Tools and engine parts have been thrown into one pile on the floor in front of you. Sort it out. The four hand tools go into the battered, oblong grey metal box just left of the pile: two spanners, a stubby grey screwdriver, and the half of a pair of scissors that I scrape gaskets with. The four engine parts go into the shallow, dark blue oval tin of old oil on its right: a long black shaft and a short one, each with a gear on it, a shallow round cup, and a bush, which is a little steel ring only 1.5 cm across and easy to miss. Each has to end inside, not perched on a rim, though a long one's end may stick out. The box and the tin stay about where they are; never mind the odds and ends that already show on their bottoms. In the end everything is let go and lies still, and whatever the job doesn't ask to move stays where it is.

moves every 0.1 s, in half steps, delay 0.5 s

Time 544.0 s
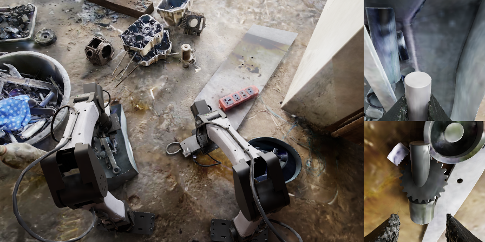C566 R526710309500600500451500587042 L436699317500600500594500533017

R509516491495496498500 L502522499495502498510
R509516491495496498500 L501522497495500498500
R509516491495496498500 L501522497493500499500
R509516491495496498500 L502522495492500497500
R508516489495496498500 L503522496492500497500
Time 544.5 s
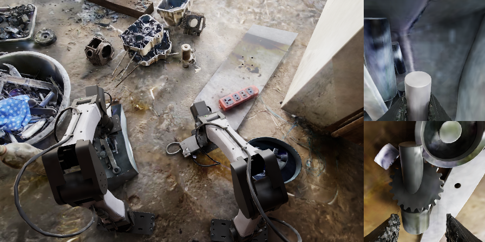C566 R526711310500600502451498587042 L436702319499600501595500533028

R508516489495496498500 L503522496492500497500
R508516489495496498500 L501522497492500497500
R509514491495496498500 L501520497494500496500
R509514491495496498500 L501520497495500498500
R507512492495498498500 L502520499495500498500
R508510494 L503520496495500498500
R508510494 L503518496494500496500
R508510494 L503518496492500497500
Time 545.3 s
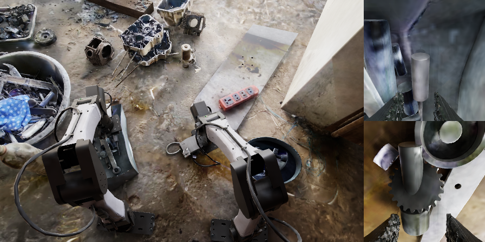C566 R526712310500600502451499587042 L436703319499600501595500532028

R506510495 L503518496494500496500
R506508495 L502518499495500498500
R505508493 L502518499495500498500
R505504496 L504518498495500498500
R505504496 L501518497495500498500
R505504496 L501518497494500496500
R505504496 L503518496492500497500
R505504496 L503518496492500497500
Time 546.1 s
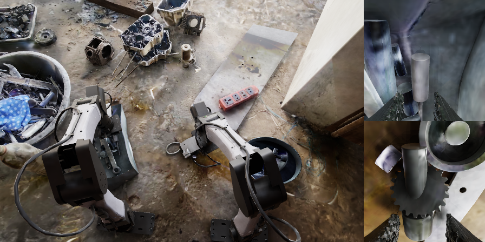C566 R526713310500600500450500587042 L436703319499600501595500532028

R505504496 L501518497495500498500
R505504496 L502518499495500498500
R505504496 L502518499495500498500
R502504495 L503518496495500498500
R502504495 L501518497495500498500
R501502497 L503518496492500497500
L503518496492500497500
R501502497499500498460 L501518497495500498500
R501502497499500498460 L502518499495500498500
R501502497499500498479 L502518499495500498500
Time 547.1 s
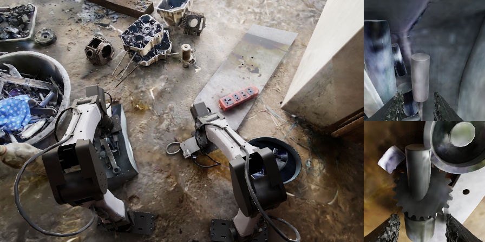C566 R527713309500600500449500586042 L436703319499600501595500532028

R504500498499500498479 L501518497495500498500
R504500498499500498479 L501518497495500498500
R505490497 L501506497494500496500
R508480498 L503494496492500497500
R513448498 L502456499495500498500
R519416498 L502420499495500498500
R527376500 L501382497
R534346506505504502490 L505360487494500496500
R546346493505508502490 L507366477491500495500
R558364477502512499490 L511386468487500495500
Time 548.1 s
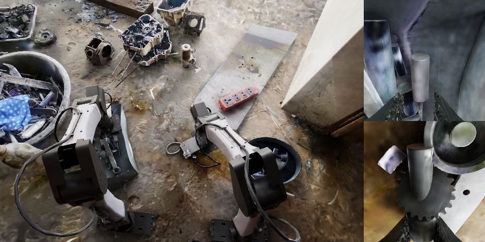C566 R527713309501600499449501586021 L436702319499600501595500532028

R578400455496520497490 L513424463484500494500
R589420446496526497490 L514450464484500494500
R614440438499538498490 L511484468484500494500
R629456426499546498490 L508506476487500495500
R640472417497550499490 L507520483491500495500
